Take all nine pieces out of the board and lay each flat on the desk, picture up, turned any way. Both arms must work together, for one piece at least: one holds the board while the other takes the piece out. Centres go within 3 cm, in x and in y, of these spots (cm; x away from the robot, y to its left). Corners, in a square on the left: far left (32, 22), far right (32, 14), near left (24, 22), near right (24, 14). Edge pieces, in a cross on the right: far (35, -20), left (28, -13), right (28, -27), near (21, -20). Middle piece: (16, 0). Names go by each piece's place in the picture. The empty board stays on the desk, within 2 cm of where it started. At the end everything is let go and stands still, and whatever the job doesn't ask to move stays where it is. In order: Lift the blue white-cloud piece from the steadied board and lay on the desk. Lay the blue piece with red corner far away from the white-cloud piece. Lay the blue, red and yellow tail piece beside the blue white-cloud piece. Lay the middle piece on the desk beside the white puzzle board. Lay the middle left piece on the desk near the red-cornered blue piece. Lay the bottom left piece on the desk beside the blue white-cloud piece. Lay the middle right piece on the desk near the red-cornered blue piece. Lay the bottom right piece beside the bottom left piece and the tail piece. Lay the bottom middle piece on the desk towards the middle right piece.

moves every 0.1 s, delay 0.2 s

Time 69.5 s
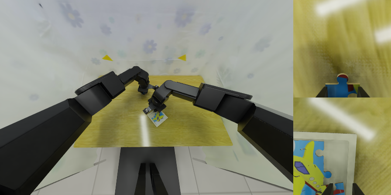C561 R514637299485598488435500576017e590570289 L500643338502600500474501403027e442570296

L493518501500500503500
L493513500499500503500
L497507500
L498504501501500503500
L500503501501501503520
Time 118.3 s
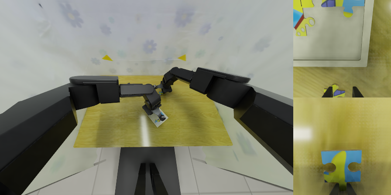C561 R540649344500600501486499599006e582558300 L511638297500600503421502439018e441563300

R500503499 L511511481
R500503499 L509509484
R500503499 L506508489
R500503499 L505509491
R500503499 L505509491
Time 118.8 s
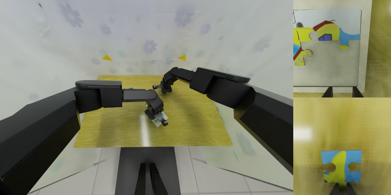C561 R540649344501600501486499599006e582558300 L514641292502600503420503440018e444567298

R500503499 L504508491
R500503499 L504508493
R500503499 L504509492
R500503499 L504509491
R500503499 L504506492
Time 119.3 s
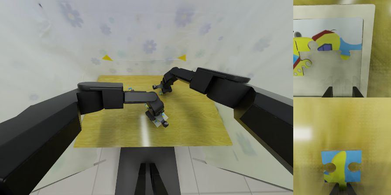C561 R540649344501600501486499599006e582558300 L515644291502600503420503440018e445568297

R500503499 L502504494
R501503499 L502502495
R500503499 L502502495
R500503499 L502502495
R500503499 L502502495
R500503499 L502502495
R500503499 L502502496
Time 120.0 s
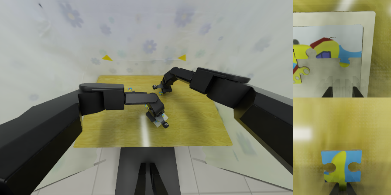C561 R540649344501600501486499599006e582558300 L516645290502600502420503440018e446569297

R500503499 L501501498
R500503499
R500503499
R500503499
R500503499500500500512 L502502498500499500500
R500502499500500500512 L503504496
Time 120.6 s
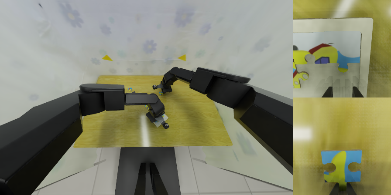C561 R540649344501600501486499599006e582558300 L516645289502600502420503440018e446570296

R501500498499500500508 L504506494500498500500
R500498497 L504507494
R500494499 L502506495
R499491500 L501505498
R497489501 L501505500500498501500
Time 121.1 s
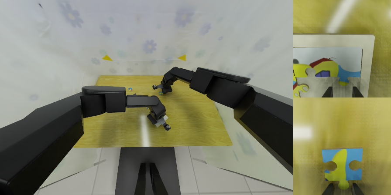C561 R540649344502600501486500599017e582558300 L518647286503600501421503438018e447572295

R497490502 L500504500
R500490503 L500504499
R502488503 L500504500
R501487504 L500505501
R500491503 L499504501
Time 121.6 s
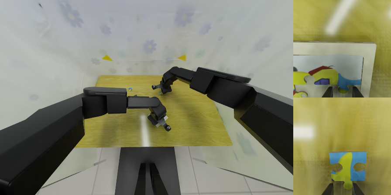C561 R539647343502600499486501599017e582558300 L518648286502600502422502438018e448573294

R500492504 L499503501
R501493504 L499503501
R502493505 L499503501
R502493505 L498503501
R502493505 L498503501
R501494504 L498503501
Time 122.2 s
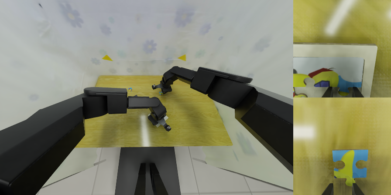C561 R539646342502600499486501599017e584558300 L519649286502600501422502437018e448573294

R499496503 L498502501
R499498502 L498502501
L498502501
L499502501
L498496502
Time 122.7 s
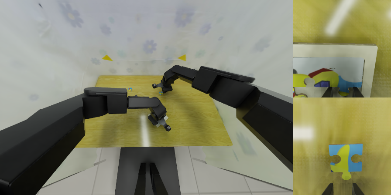C561 R539645343501600500486500599017e585557300 L519649286502600501422502437018e448573294

L497489503
L494482509
L491477515
L495483514502501498500
L503492507502501497500
L507495500501501497500
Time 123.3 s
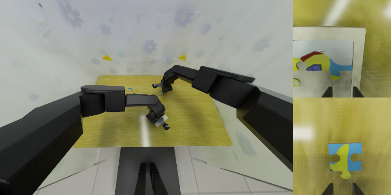C561 R539645343501600500486500599017e585557300 L515646288499600500422499437018e446571296

L507497497
L508499497
L508500497
L508500497
L506499499
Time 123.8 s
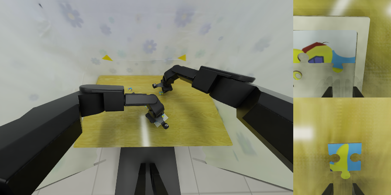C561 R539644344501600500486500599017e585557300 L515646288500600502422501437018e445571296

L505497500
L505496501
L504496501
L504496501
L504496501
L504497500
L504497500
L503497501
L502498501
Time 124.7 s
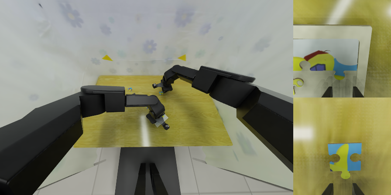C561 R539644344501600500486500599017e585557300 L516647287500600502422501438018e446571295

hold
hold
hold
hold
hold
hold
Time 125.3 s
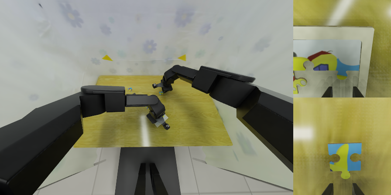C561 R539644344501600500486500599017e585557300 L517646288501600502422502438018e446572295

L501503499
L503505497
L504506497
L504508495
L501510496
L498511498
L496510500
L496508500
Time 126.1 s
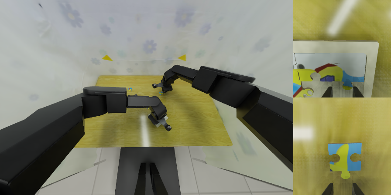C561 R539644344501600500486500599017e585557300 L519647286503600502422504438018e448573295

L496507500
L497506500
L497506499
L497505499
L498504498
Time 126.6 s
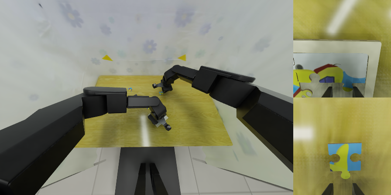C561 R539644344501600500486500599017e585557300 L519648287503600502422503437018e448573295

L498503499
L499502499
hold
hold
hold
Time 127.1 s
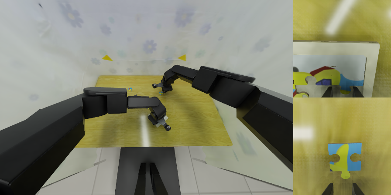C561 R539644344501600500486500599017e585557300 L519648286502600502422503438018e448573294

hold
L500503500
L500505500
L499505500
L498505500
L498505500500499501488
L498505500500499501488
L498504500
L497504500
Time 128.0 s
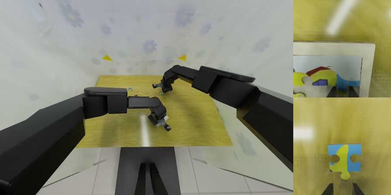C561 R539644344501600500486500599017e585557300 L519649286502600502421503438009e448573294

L497504499
L497504500
L497504501499499501508
L497504502
L496502503
L496500504
L496497505
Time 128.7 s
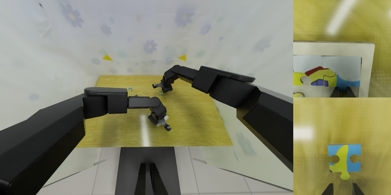C561 R539644344501600500486500599017e585557300 L519649286502600502421503438006e449573294

L497495504
L498490504
L500485504
L500484505
L500484506
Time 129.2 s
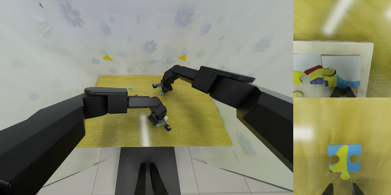C561 R539644344501600500486500599017e585557300 L518648285500600500422500437006e449573295

L500489505
L501492506
L501493506
L501493506
L501493506
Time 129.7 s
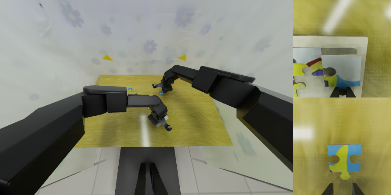C561 R539644344501600500486500599017e585557300 L518645285500600501422500438006e448572295

L500495505
L500498502
hold
hold
hold
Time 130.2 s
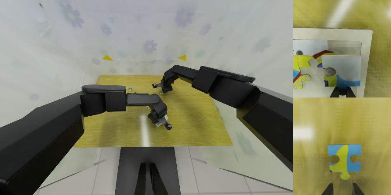C561 R539644344501600500486500599017e585557300 L519643287501600501422502437006e446570296

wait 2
L494499504
L489497507
L480495515
L475495518500501500500
L472497522501502500500
L471499522
L472500520501502500500
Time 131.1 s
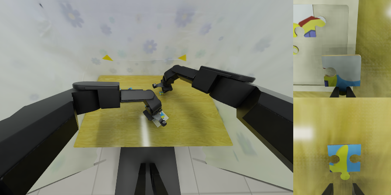C561 R539644344501600500486500599017e585557300 L510641292501600500421501439006e440567297

L471501520
R498500494500498500500 L472501521500502501500
R497499487500496500500 L471501522
R492497475500492501500 L471502523501501501500
R489497466499489501500 L469503523501502501500
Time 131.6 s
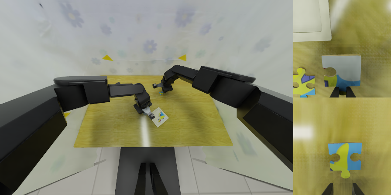C561 R540644343502600501485499599017e586557299 L496641302502600500418502443006e429560298

R486500458498488502500 L468503522
R486500457499488502500 L467504522500501503500
R487499457499487501500 L464507520500502504500
R487498456498487501500 L463507520500502504500
R486498457498487501500 L463506520500502503500
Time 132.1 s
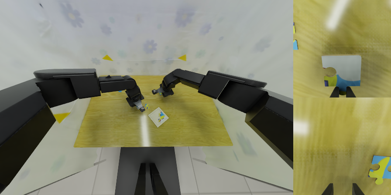C561 R537641330501600502470498595017e593559295 L483640313504600501415504447006e422553299

R488498457499487501500 L463506521500501503500
R489499456498487501500e508512488 L462507520500501504500
R490499455498487501500 L462507520501502504500
R487499457498489502500 L461507520500501504500
R488496459499488501500 L461506521500501504500
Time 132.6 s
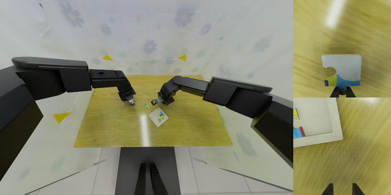C561 R533638313502600502451499587017e598561291 L469640322504600500413503451006e417543300

R489505463499490501500 L460506523501501504500
R489514466498493501500 L461506520500501503500
R494514477498496500500 L470506513500500504500
R493510485498497501500 L473508511500500504500
R493507492 L477510511
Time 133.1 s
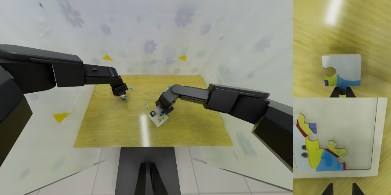C561 R529639298501600501440500580017e599565288 L456641332503600500411503455006e416537301

R494508492 L473509513501500504500
R494508491 L478506511501500504500
R493508491 L485508506501500503500
R500500500500500500500 L500500500500500500500 B500500500
R500500500 L500500500500500500500
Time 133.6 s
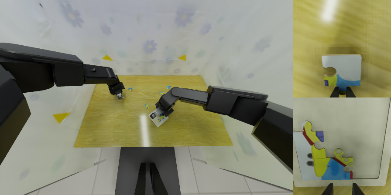C561 R529641297501600501440500580017e599567287 L450643336503600500410503456006e416537301

L503501500
R497501498 L498501502
R497501498 L497501501
R497501498 L497501501
R498502498 L497501501
